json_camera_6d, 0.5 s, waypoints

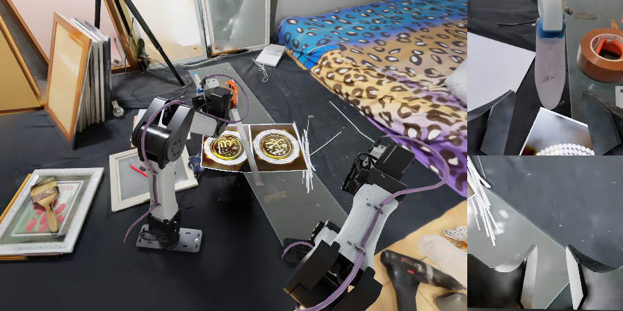R 379 101 683, 31 -2 95, 88 38 -28, 33. L -114 -204 894, -41 -59 70, 91 -32 26, 77. Camera 722, 0 -61 -79
{"right": {"position": [0.379, 0.101, 0.683], "rotation": [0.358, -0.924, -0.133, 0.879, 0.382, -0.285], "gripper": 0.033}, "left": {"position": [-0.114, -0.204, 0.894], "rotation": [-0.065, -0.742, -0.667, 0.911, -0.316, 0.263], "gripper": 0.077}}

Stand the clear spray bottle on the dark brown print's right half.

{"right": {"position": [0.382, 0.094, 0.680], "rotation": [0.340, -0.928, -0.155, 0.885, 0.371, -0.282], "gripper": 0.033}, "left": {"position": [-0.115, -0.205, 0.896], "rotation": [-0.066, -0.744, -0.665, 0.910, -0.317, 0.265], "gripper": 0.078}}
